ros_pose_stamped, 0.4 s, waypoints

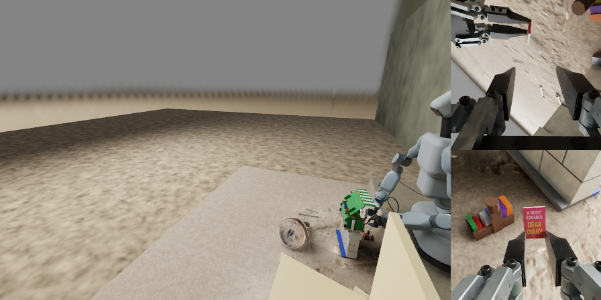R 304 -190 92, 37 71 -60, 92 -36 15, 20. L 294 -101 156, 40 -71 -58, 27 69 -67, 40. Camera 602 1836 1219, 44 -86 -28, -89 -45 0
right_pose: {position: {x: 0.3037, y: -0.1904, z: 0.0916}, orientation: {x: -0.720, y: -0.531, z: -0.403, w: 0.194}}
right_gripper: {position: 0.0197}
left_pose: {position: {x: 0.2941, y: -0.1014, z: 0.1565}, orientation: {x: 0.044, y: 0.887, z: -0.389, w: 0.244}}
left_gripper: {position: 0.0404}

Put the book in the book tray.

right_pose: {position: {x: 0.3038, y: -0.1906, z: 0.0917}, orientation: {x: -0.720, y: -0.531, z: -0.402, w: 0.193}}
right_gripper: {position: 0.0000}
left_pose: {position: {x: 0.2836, y: -0.1156, z: 0.1394}, orientation: {x: 0.101, y: 0.883, z: -0.382, w: 0.254}}
left_gripper: {position: 0.0395}
